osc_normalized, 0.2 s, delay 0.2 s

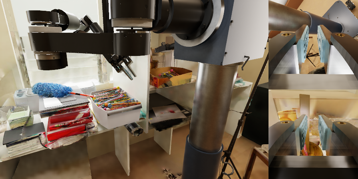R 660 -287 402, 95 -21 -22, -21 -98 1, 17. L 279 211 344, -63 -30 -72, 46 61 -65, 13. Camera -302 599 517, 78 -54 -33, -57 -82 0

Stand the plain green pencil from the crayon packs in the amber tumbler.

[0.002, -0.004, -0.004, 0.000, 0.000, 0.000, 0.60, 0.000, 0.000, 0.000, 0.000, 0.000, 0.000, 0.69]
